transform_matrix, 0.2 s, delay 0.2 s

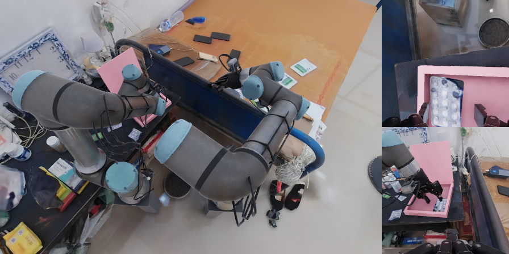R 438 -120 267, 26 72 -65, 86 -47 -18, 1. L 488 181 48, 21 -18 -96, -73 63 -28, 68. Camera -196 -50 1042, 47 1 -88, 6 -100 2
right matrix: 0.434 0.862 0.261 0.438 0.510 -0.474 0.718 -0.120 0.743 -0.178 -0.645 0.267; gripper: 0.001
left matrix: -0.651 -0.729 0.212 0.488 -0.759 0.625 -0.182 0.181 0.001 -0.279 -0.960 0.048; gripper: 0.068

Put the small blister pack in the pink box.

right matrix: 0.434 0.862 0.261 0.438 0.510 -0.474 0.718 -0.120 0.743 -0.179 -0.645 0.267; gripper: 0.000
left matrix: -0.527 -0.846 0.082 0.356 -0.850 0.523 -0.060 0.235 0.008 -0.101 -0.995 0.062; gripper: 0.079
